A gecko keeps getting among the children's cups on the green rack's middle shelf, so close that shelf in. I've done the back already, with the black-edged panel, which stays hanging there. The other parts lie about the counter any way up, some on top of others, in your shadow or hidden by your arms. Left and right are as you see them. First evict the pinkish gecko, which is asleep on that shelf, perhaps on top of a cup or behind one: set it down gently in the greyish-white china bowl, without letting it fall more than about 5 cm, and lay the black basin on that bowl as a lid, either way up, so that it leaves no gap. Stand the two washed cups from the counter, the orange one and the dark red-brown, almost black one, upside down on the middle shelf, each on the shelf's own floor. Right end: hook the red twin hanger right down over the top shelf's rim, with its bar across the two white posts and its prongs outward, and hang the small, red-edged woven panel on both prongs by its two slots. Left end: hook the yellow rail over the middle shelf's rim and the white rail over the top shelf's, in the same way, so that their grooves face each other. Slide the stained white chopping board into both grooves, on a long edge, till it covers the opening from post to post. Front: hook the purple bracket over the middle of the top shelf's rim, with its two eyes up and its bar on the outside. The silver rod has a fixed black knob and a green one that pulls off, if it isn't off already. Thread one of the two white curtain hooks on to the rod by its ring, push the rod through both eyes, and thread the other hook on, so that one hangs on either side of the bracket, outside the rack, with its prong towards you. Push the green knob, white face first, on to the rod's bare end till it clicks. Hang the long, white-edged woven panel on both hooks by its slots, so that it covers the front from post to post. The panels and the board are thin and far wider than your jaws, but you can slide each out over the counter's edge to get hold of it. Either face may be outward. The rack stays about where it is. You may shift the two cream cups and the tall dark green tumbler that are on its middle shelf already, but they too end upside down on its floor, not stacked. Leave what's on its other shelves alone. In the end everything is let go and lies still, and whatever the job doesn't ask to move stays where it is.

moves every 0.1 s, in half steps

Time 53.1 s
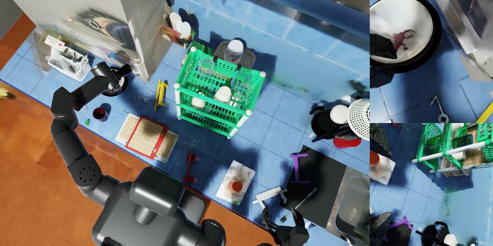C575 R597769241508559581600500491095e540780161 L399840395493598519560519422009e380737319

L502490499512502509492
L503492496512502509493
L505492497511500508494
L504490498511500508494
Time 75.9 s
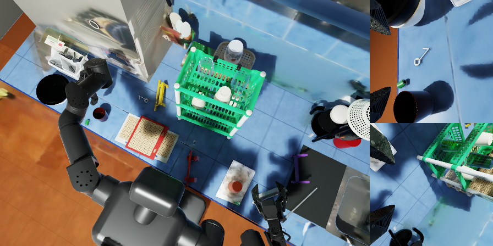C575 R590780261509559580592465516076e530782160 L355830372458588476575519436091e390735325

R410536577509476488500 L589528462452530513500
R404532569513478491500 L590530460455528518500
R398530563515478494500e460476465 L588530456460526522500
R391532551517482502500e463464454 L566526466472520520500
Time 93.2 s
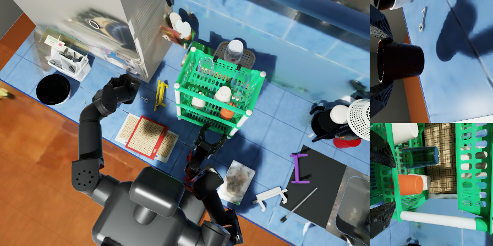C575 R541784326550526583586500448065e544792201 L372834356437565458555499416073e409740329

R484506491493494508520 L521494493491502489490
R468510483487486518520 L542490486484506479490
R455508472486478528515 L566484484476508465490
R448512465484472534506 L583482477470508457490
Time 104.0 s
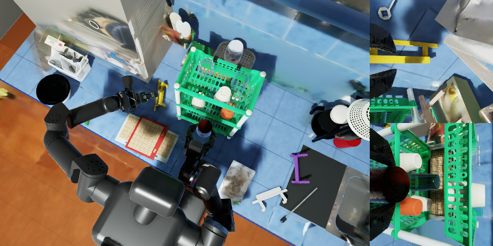C575 R523774323534538586593500464068e537794214 L457838386555570545581441492033e369747308

L498504496
hold
hold
hold
R509498525
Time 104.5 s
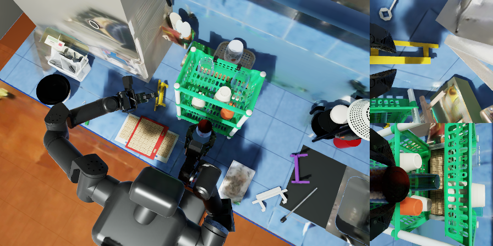C575 R523774324534538586593500464068e537794215 L457839386555570545581442492033e369747308

R518498549
R525496562
R528496562
R529494564
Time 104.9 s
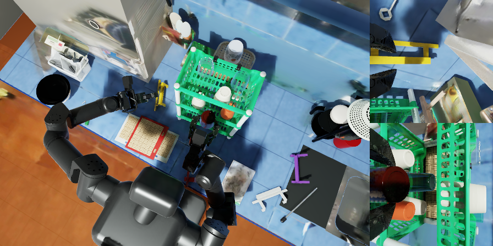C575 R528774336533538586593500464068e539791223 L457839386555571545581442492033e369747308

R529496564
R527496565
R527496565
R525504562e533476530
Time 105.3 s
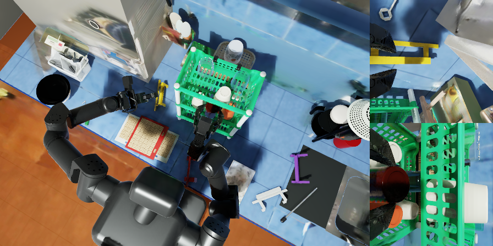C575 R533774349534538586593500464068e542788230 L457839386555571545581442492033e369747308

R525514557e537476521
R518534536
R509542520
R501550506
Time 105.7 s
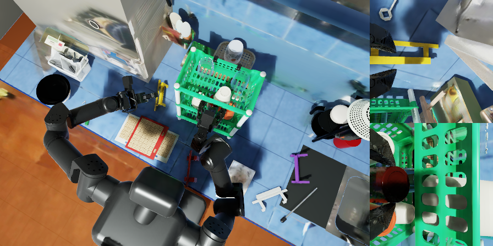C575 R536779356534537587593500463068e547786232 L457839386555571545581442492033e369747308

R499554498e518502474
R497556495e519502473
R498554496
R498544496
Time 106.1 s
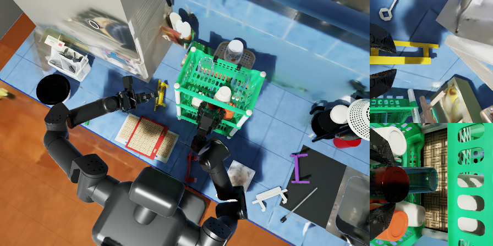C575 R536788356534537587593500464068e549786228 L457839386555571545581442492033e369747308

R498534496
R498520496
R496512497
R497506499
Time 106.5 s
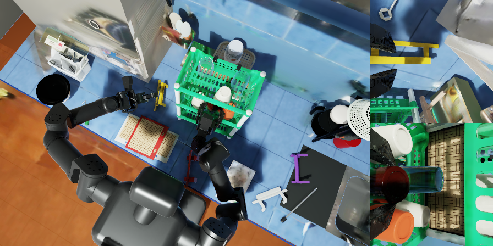C575 R536791356534537586593500463068e549787227 L457839386555571545581442492033e369747308

R497506499
R497504499
R497504499
R497504499
R497504499
R497504499
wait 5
R499502498500500500514
R499502498501500502509
R499502498500500500507
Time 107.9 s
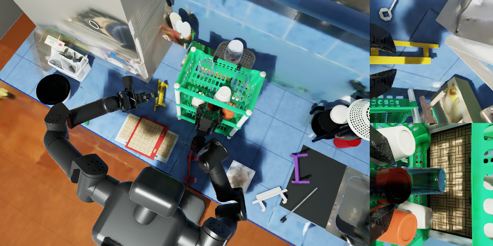C575 R535792355533538586593500464075e549787226 L457839386555571545581442492033e369747308

R505494502
R505492502
R504492503
R503494501
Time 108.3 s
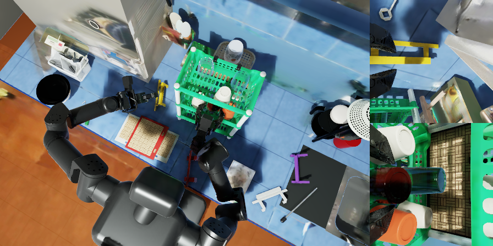C575 R536792355534538586593500464076e549787226 L457839386555571545581442492033e369747308

R503496501
hold
R494486481
R486474462
R478474453
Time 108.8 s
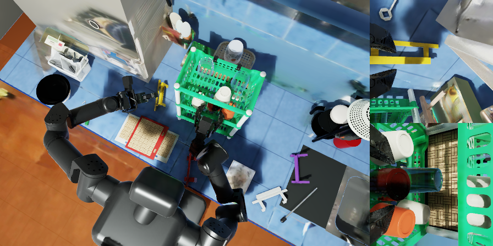C575 R534787351534537586593500463076e549787224 L457839386555571545581442492033e369747308

R477478451
R478488448
R477498446
R475506443
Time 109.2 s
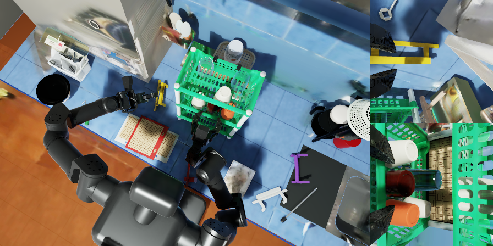C575 R531784342535536586593500463076e549789220 L457839386555571545581442492033e369747308

R473510442
R474510446
R476508449
R484508470e484510470
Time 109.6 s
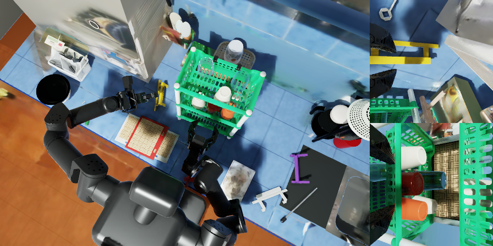C575 R527784331534537586593500463076e548790212 L457839386555571545581442492033e369747308

R491508489e484508484
R495506496
R497502499
R497502499
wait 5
L511516512
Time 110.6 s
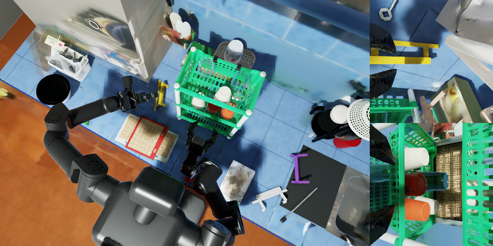C575 R526785330534537586593500463076e546791211 L457839386555571545581442492033e369747308

L524534523501500497500
L532538526
L529538523
L523526521
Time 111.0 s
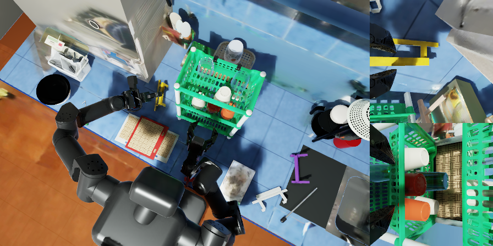C575 R526785330534537586593500463076e546791211 L462847391556570545580441492033e376753311

L519520517
L509510511
L505502504
hold
